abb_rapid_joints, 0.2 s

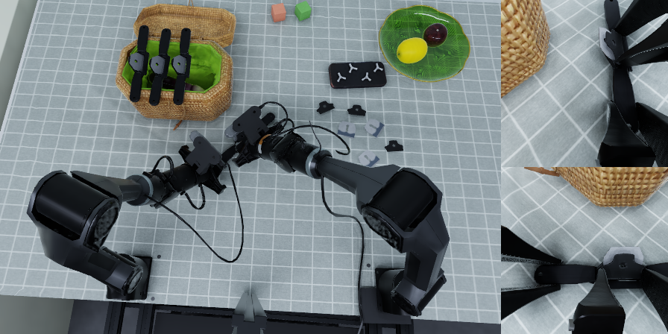R joints 46 119 -68 -3 10 2, 333 58 28, 42 41 -81, 71 -70 1, 42. L joints -23 98 -21 26 -30 -9, 277 123 13, 52 -48 -71, -69 -73 -1, 24. Camera -4 32 878, 30 1 -95, 5 -100 0
T_ROB_R: MoveAbsJ [45.7,118.6,-68.3,-2.5,9.7,2.0], vmax, fine, tool0;
T_ROB_R: g_MoveTo 42.5;
T_ROB_L: MoveAbsJ [-23.3,98.1,-20.6,25.9,-30.0,-8.8], vmax, fine, tool0;
T_ROB_L: g_MoveTo 23.6;

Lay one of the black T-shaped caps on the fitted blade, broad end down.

T_ROB_R: g_MoveTo 39.6;
T_ROB_L: g_MoveTo 0.0;
